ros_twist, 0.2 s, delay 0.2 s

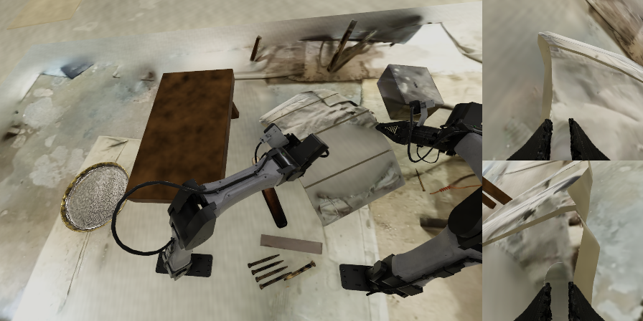R 459 -359 164, 59 70 -41, 44 -70 -57, 13. L 416 -28 161, 83 15 -54, 46 -73 50, 14. Camera 47 15 765, 43 14 -89, 6 -99 -13

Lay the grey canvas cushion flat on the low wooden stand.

right_twist: {linear: {x: -0.001, y: 0.000, z: -0.002}, angular: {x: 0.00, y: 0.00, z: 0.00}}
right_gripper: {position: 0.000}
left_twist: {linear: {x: 0.003, y: -0.003, z: -0.003}, angular: {x: -0.01, y: 0.00, z: 0.00}}
left_gripper: {position: 0.000}
